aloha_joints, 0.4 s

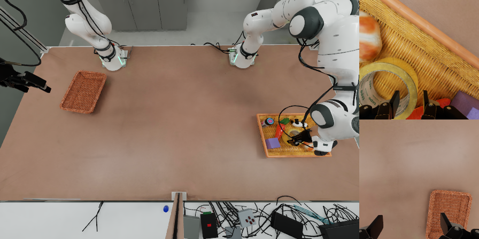R joints 0 -1 -1 -88 2 86 2, 538 -524 475, -3 3 -100, -5 -100 -3, 89. L joints 9 39 7 -93 -5 131 -16, 657 716 64, -2 -1 -100, 56 -83 -1, 40. Camera 822 23 938, -33 -1 -94, 0 100 -1
[0.160, 0.678, 0.118, -1.625, -0.094, 2.285, -0.275, 0.45, 0.002, -0.009, -0.025, -1.539, 0.033, 1.495, 0.033, 1.00]

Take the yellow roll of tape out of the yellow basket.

[0.166, 0.713, 0.113, -1.615, -0.099, 2.326, -0.265, 0.44, 0.002, -0.009, -0.025, -1.539, 0.033, 1.495, 0.033, 1.00]
